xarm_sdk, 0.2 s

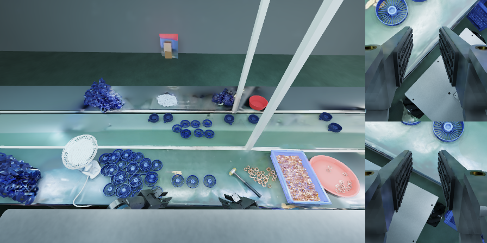R 289 -202 237, 44 24 -86, 46 -89 -1, 26. L 299 86 234, 34 -37 -87, -73 -68 0, 26. Base. Camera 52 1 1101, 66 1 -75, 0 -100 -1
right.set_servo_cartesian([288.6, -202.0, 236.5, -179.5, -30.2, 27.2])
right.set_gripper_position(234)
left.set_servo_cartesian([298.5, 86.1, 233.9, 179.7, -30.0, -46.9])
left.set_gripper_position(235)
base.move(0.0, 0.0, 0.0)

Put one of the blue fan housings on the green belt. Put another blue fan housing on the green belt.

right.set_servo_cartesian([288.8, -201.8, 236.6, -179.4, -30.2, 27.1])
right.set_gripper_position(233)
left.set_servo_cartesian([298.3, 86.0, 233.8, 179.6, -29.9, -46.9])
base.move(10.3, -1.0, 0.0)
